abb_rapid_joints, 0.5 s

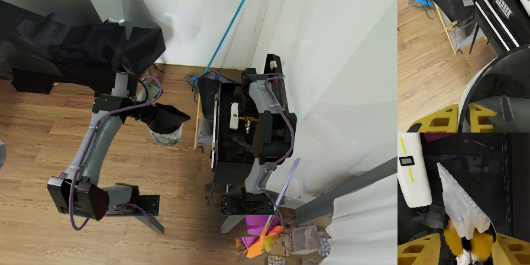R joints 0 102 84 -67 11 14, 345 -261 129, 9 -19 -98, -26 -95 17, 40. L joints -10 69 71 -57 15 19, 291 134 248, 50 -35 -79, -56 -83 1, 5. Camera -193 -21 908, 51 -2 -86, -1 -100 1
T_ROB_R: MoveAbsJ [0.4,101.7,83.5,-67.0,11.2,14.3], vmax, fine, tool0;
T_ROB_R: g_MoveTo 40.2;
T_ROB_L: MoveAbsJ [-10.5,69.3,71.1,-56.6,14.6,18.7], vmax, fine, tool0;
T_ROB_L: g_MoveTo 5.1;

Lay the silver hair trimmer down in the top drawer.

T_ROB_R: MoveAbsJ [-1.0,111.5,81.0,-77.3,4.9,10.7], vmax, fine, tool0;
T_ROB_R: g_MoveTo 0.0;
T_ROB_L: g_MoveTo 0.0;
